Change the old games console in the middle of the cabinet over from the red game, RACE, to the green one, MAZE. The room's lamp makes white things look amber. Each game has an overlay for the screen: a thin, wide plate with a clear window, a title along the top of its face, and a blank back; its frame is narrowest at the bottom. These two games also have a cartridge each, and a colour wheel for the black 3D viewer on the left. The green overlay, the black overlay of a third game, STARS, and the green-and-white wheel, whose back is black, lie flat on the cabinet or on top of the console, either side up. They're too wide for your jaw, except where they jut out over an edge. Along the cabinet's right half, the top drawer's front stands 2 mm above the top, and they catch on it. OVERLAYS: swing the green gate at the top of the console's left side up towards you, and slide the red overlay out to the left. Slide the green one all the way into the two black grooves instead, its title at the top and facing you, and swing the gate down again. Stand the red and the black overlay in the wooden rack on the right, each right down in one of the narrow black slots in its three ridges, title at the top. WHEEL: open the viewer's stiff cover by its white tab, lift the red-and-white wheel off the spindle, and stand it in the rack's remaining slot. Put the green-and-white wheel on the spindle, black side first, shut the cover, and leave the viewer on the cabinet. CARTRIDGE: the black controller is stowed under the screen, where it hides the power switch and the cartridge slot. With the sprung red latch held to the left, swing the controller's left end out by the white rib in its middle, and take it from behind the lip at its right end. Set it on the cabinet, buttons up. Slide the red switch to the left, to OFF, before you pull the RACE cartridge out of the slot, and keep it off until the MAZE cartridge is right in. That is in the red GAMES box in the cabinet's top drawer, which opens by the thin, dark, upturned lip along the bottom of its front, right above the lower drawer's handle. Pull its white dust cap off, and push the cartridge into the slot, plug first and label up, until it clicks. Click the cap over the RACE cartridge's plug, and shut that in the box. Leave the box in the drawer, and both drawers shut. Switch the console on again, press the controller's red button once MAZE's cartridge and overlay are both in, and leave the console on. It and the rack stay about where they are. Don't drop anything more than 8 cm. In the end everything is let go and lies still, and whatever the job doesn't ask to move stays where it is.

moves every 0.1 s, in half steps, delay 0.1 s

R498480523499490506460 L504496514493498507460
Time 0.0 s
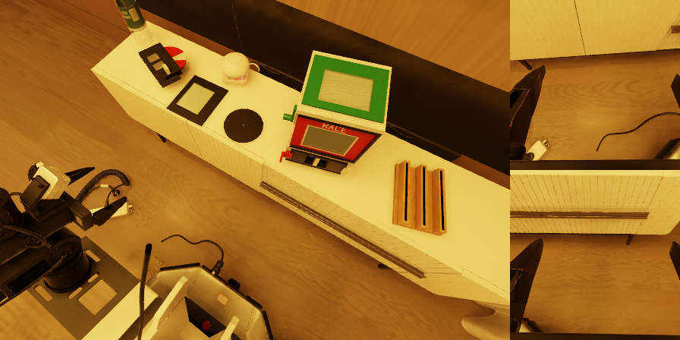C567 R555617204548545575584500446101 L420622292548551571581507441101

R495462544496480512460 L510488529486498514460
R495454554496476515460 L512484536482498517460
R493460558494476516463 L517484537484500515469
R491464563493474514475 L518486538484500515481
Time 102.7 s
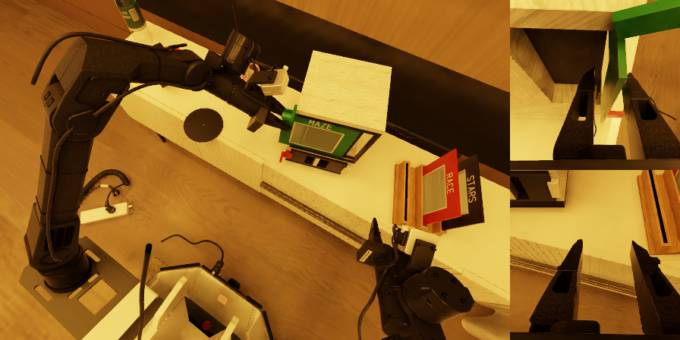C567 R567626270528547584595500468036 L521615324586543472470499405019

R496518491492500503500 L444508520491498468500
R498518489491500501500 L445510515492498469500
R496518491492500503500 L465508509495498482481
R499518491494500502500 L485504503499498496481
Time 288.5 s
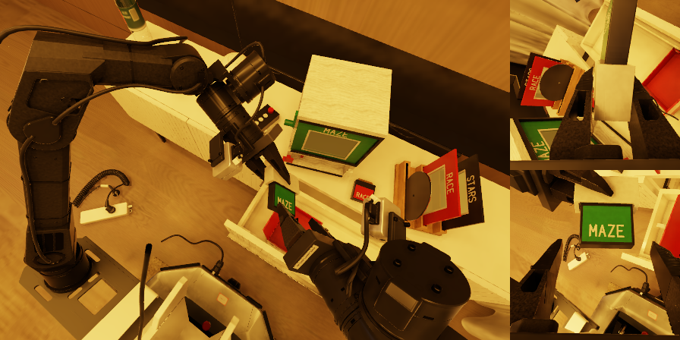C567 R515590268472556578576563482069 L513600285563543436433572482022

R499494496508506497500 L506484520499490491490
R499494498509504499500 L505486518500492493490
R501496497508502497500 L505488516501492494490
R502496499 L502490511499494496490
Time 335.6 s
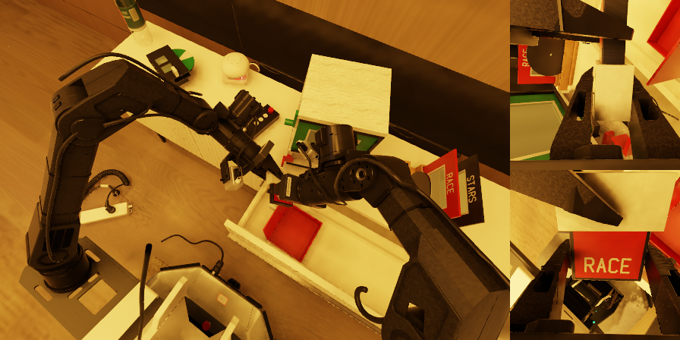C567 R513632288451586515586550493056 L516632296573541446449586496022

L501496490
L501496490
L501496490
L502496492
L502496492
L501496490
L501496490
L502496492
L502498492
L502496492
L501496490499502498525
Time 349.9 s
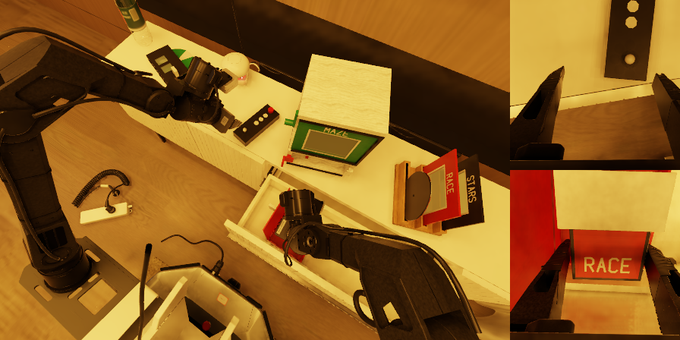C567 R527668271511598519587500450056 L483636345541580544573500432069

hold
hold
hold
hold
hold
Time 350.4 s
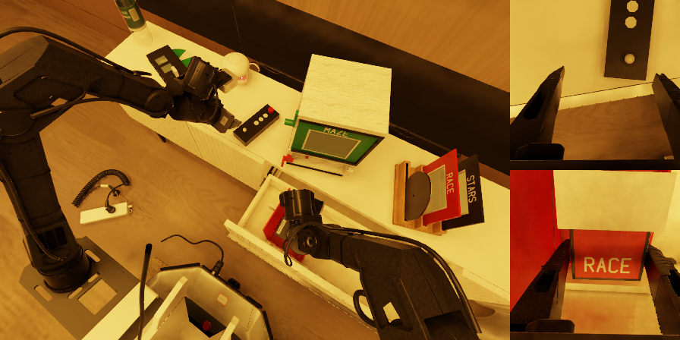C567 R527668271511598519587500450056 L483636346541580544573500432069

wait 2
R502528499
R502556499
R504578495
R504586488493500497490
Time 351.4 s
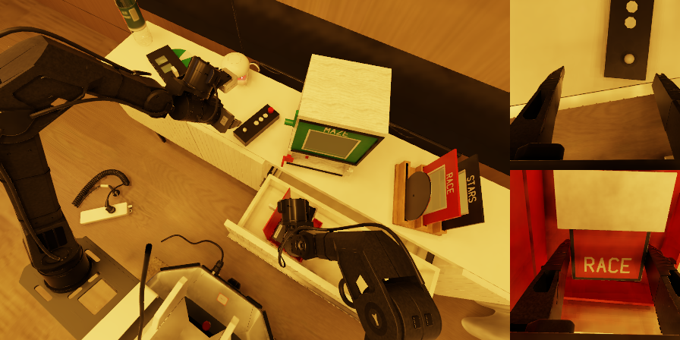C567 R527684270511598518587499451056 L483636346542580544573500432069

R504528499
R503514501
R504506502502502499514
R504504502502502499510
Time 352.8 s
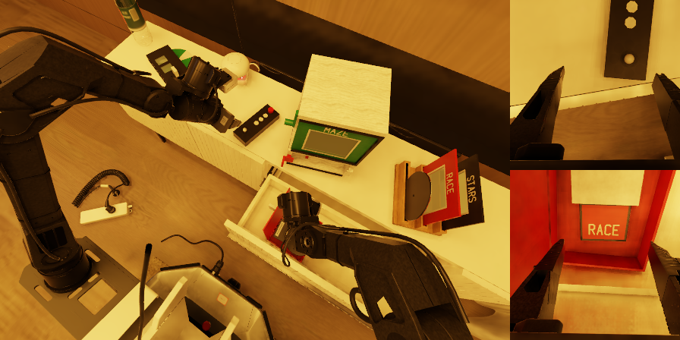C567 R526665271511598518589498455065 L483636346542580544573500432069

R467394551514468500500
R463406553514466500500
R462446551514466500460
R459480551513464501460
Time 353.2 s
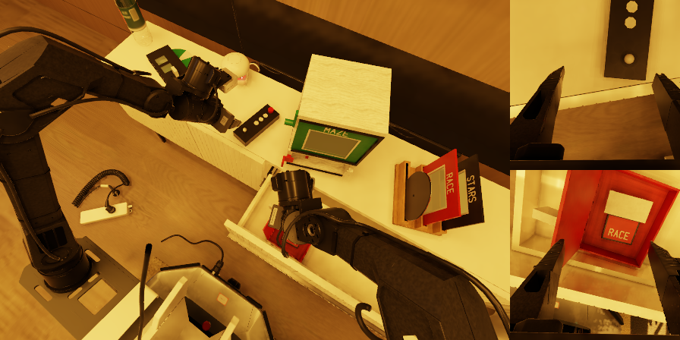C567 R520647281506595529597501478050 L483636346542580544573500432069

R462504547509464499460
R462514547511464498469
R462522547511466498482
R465528545509466499500
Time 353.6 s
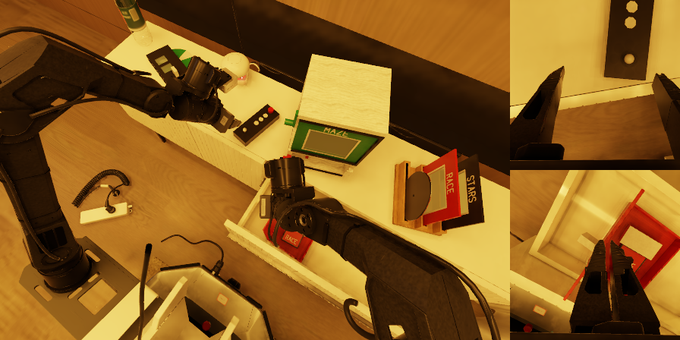C567 R513647290499593537600500504000 L483636346542580544573500432069

R479554526504480499500
R494576509
R502576496
R529542476493500497500
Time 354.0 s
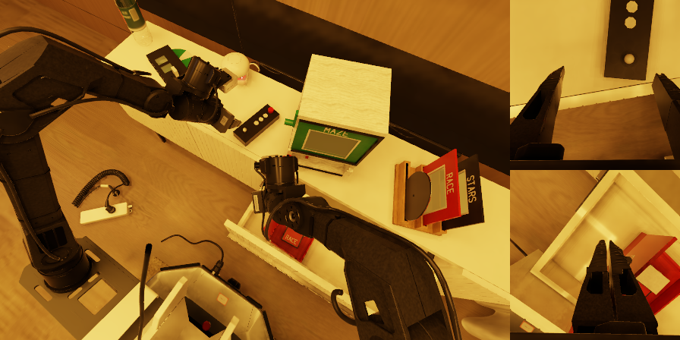C567 R510656294495591540599500513000 L483636346542580544573500432069

R552506463
R559488466
R564496463
R566504461
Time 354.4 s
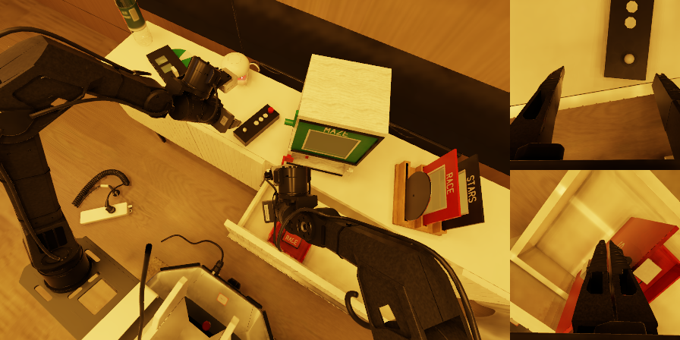C567 R518656288494592540599500515000 L483636346542580544573500432069

R562510464
R562522464
R559530463
R556532465
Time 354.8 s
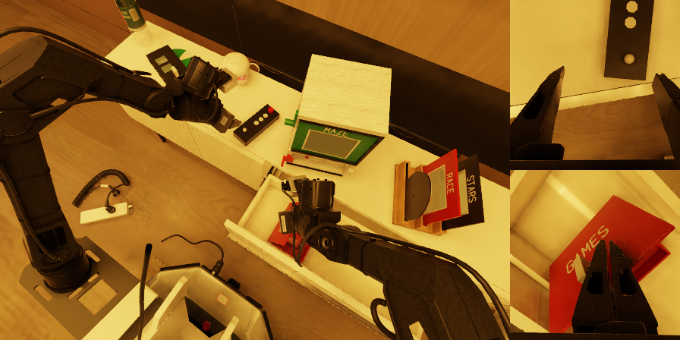C567 R528659282494591540599500515000 L483636346542580544573500432069

R550544467
R544556469
R539556469
R533568471
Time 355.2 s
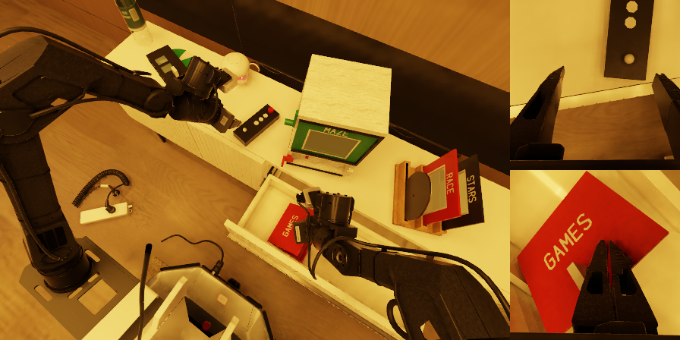C567 R535665278495591541599499514000 L483636346542580544573500432069

R527578472
R520558480
R514554481493502500500
R508556487
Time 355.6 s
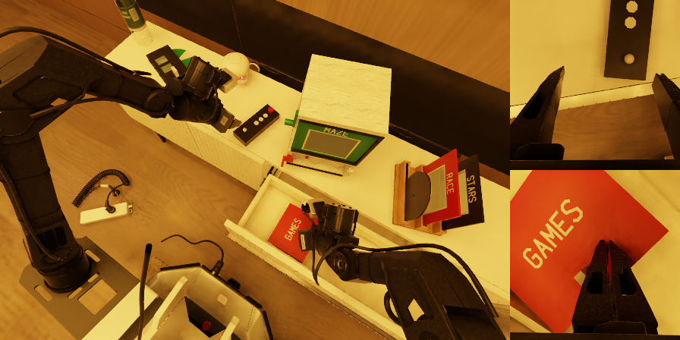C567 R539676275495592540599499514000 L483636346542580544573500432069

R509542492
R504528485
R497474481
R491430472499498498500
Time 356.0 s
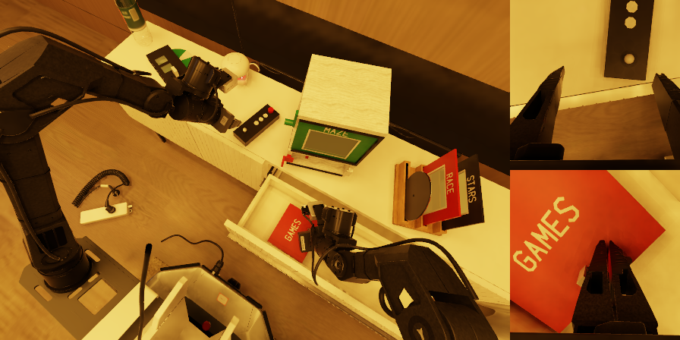C567 R540680273495592539599499513000 L483636346542580544573500432069

R487404470
R485394477
R490400481
R491408482
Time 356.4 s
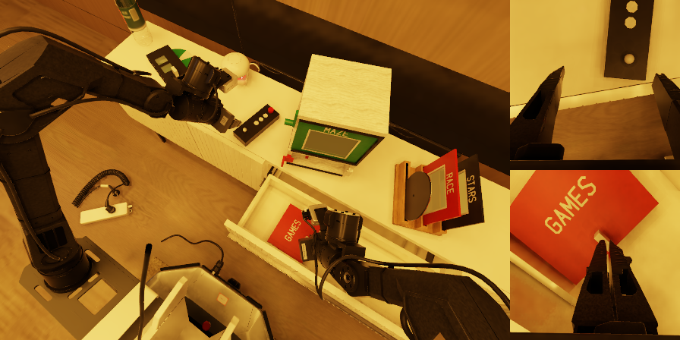C567 R537663267495593537599499514000 L483636346542580544573500432069

R495438489
R497462495
R499484496
R499496496
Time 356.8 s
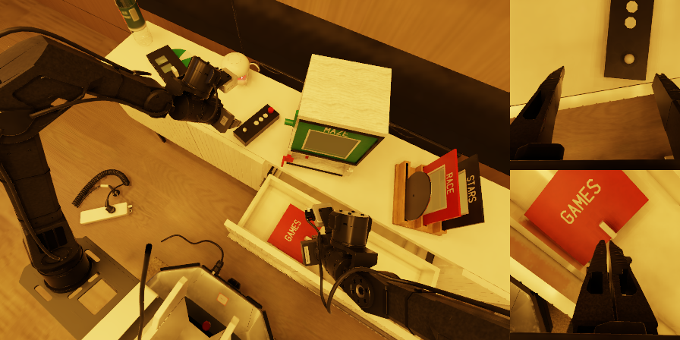C567 R536654266495592539599499515000 L483636346542580544573500432069

hold
hold
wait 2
R488498472492492498500
R475492444486484497500
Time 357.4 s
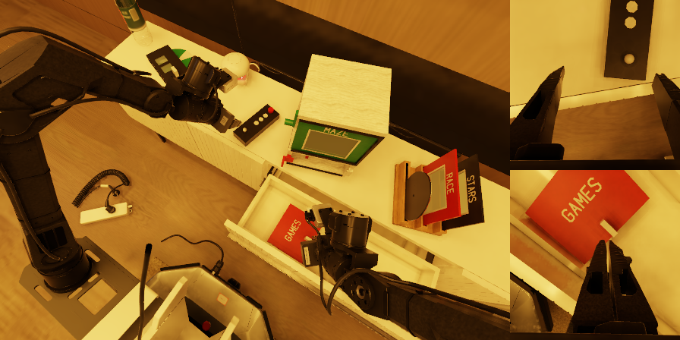C567 R536654264495593537599499515000 L483636346542580544573500432069

R471488438484482498500
R469484439486480497500
R470484436485480496500
R469486439485480496500
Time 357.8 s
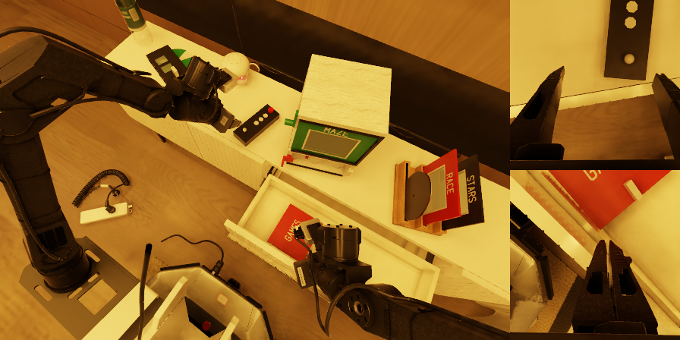C567 R530652251494597525596499528000 L483636346542580544573500432069

R472510447489490498500
R471532449492502498500
R476538453492504498500
R482554466496510501500
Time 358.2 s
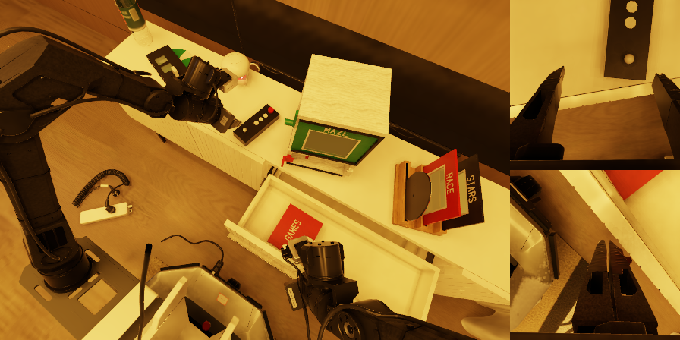C567 R525655241495598519595499530000 L483636346542580544573500432069

R491568479501522502500
R496568479498522501500
R511548502500524500500
R524526532506528501500
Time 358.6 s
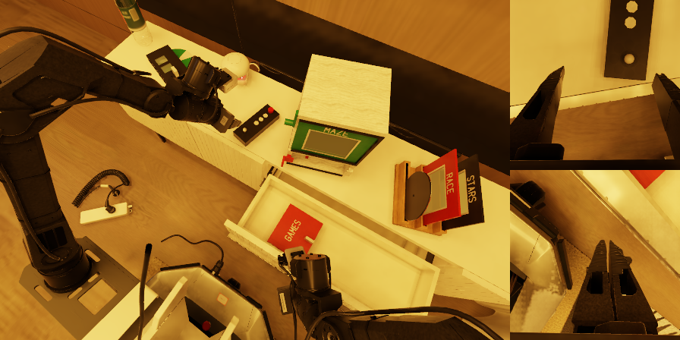C567 R524665240496598522599500515000 L483636346542580544573500432069

R536512555512528499500
R542506568516526499500
R538504557513520498500
R544502569519520497500
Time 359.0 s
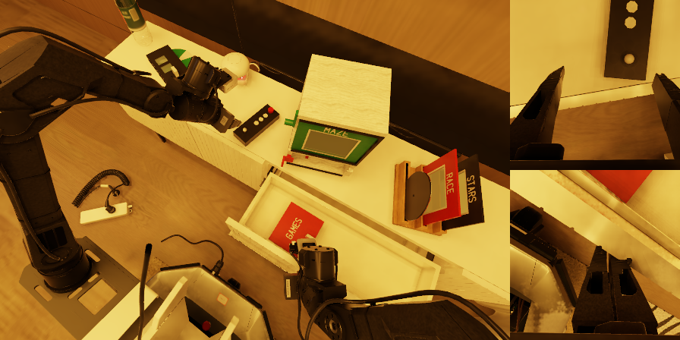C567 R529667247499596527600501500000 L483636346542580544573500432069

R549498578522522497500
R552498583524524496500
R555496586524522493500
R556496588523520495500
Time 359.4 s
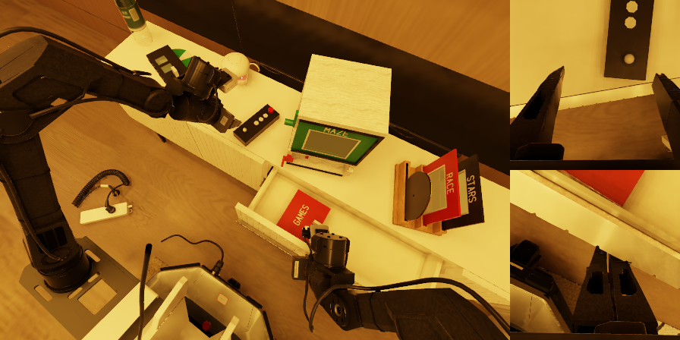C567 R536668259504593537599500489000 L483636346542580544573500432069

R553496580521520496500
R554496582523520495500
R554496582523518495500
R552496578522516493500
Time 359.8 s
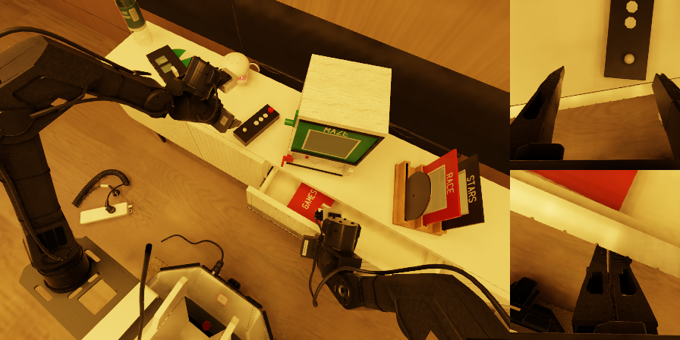C567 R544668272510588546598500479000 L483636346542580544573500432069

R555494579522514493500
R555494579522514493500
R542494561517512496500
R535496546512506497500
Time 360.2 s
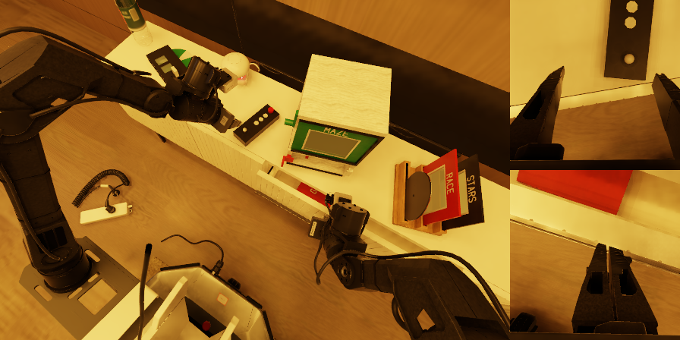C567 R551668283516582554596500472000 L483636346542580544573500432069

R530496538508502497500
R530498538508504497500
R532494541509504496500
R524494529508502497500
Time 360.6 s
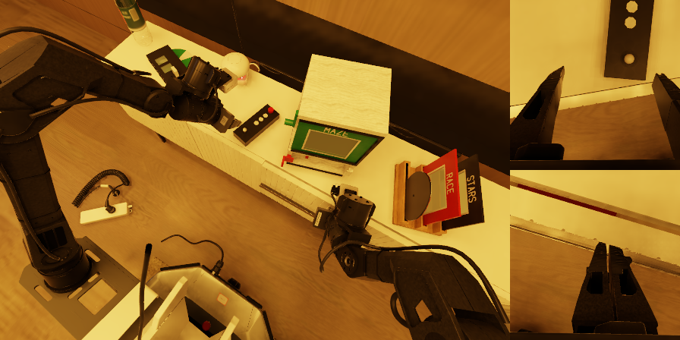C567 R554668288516581556596500471000 L483636346542580544573500432069

R518496517506502498500
R501490494508504497500
R487486473507504496500
R487468451
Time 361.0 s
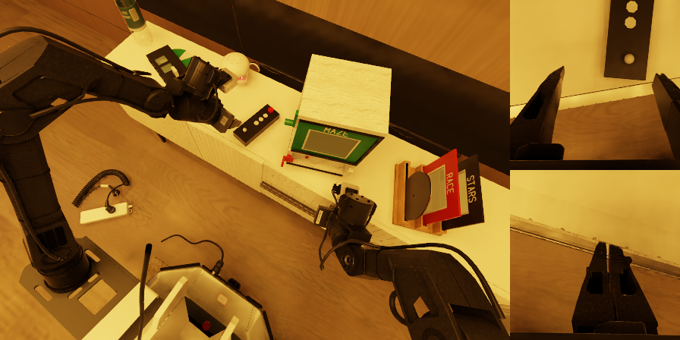C567 R555668288518579558596500470000 L483636346542580544573500432069

R492450441
R515426442503500501540
R528412448504502499540
R531412453504502499540
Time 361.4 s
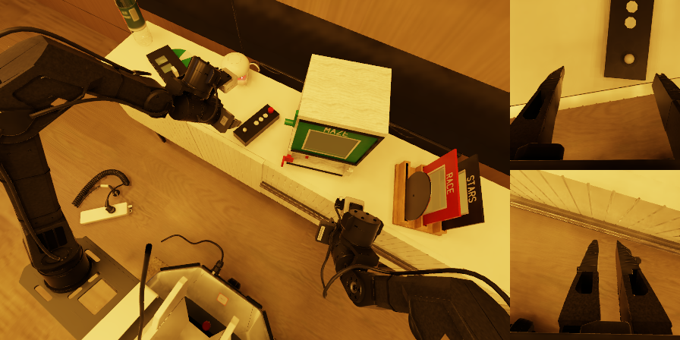C567 R554657275518580557596500471032 L483636346542580544573500432069

R531416456504502499539
R523440470504502499525
R516460485503502498510
R508482494
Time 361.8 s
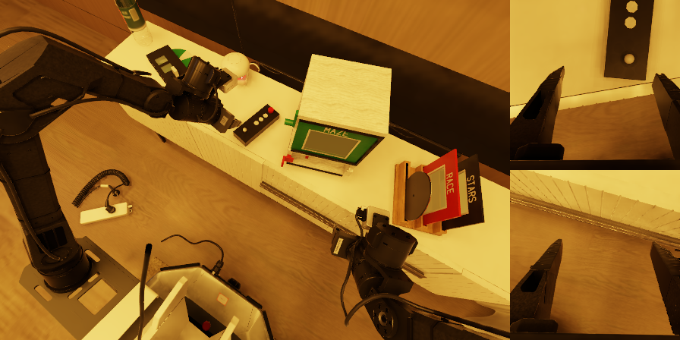C567 R558646270518579559595500470069 L483636346542580544573500432069

R505494497
R503500498
R503502498
R503502498
R503500498
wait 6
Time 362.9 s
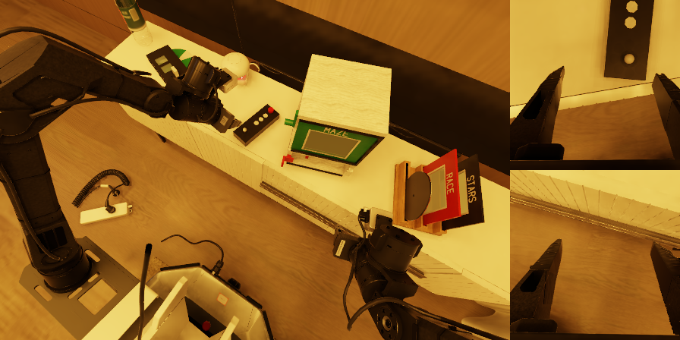C567 R558645269518579559595500470069 L483636346542580544573500432069

hold
hold
hold
hold
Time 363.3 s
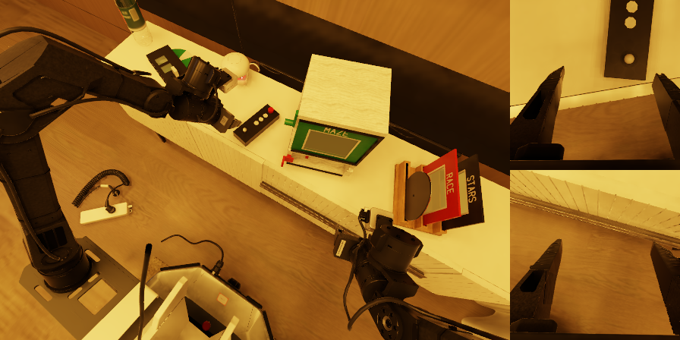C567 R558645269519579558595500470069 L483636346542580544573500432069

hold
hold
hold
hold
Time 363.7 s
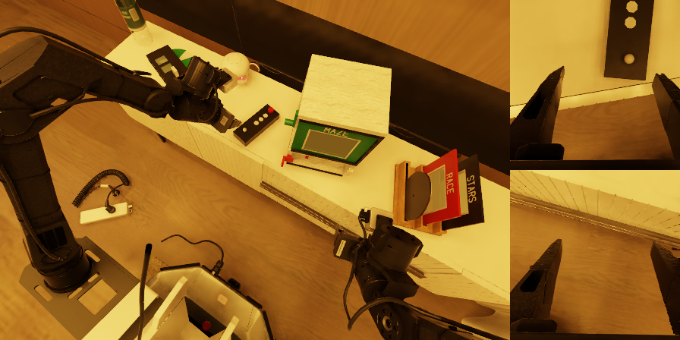C567 R558645269519579558595500470069 L483636346542580544573500432069

hold
hold
hold
hold
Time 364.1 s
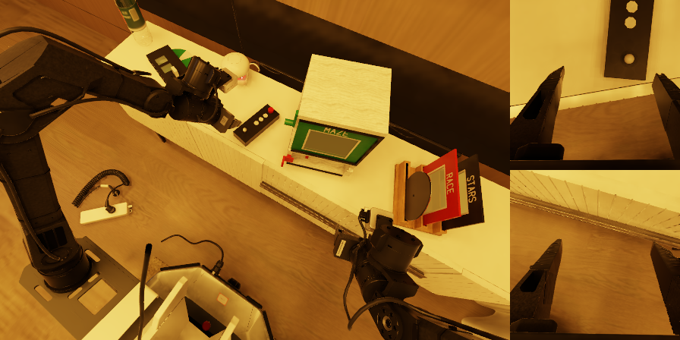C567 R558645269519579558595500470069 L483636346542580544573500432069

done
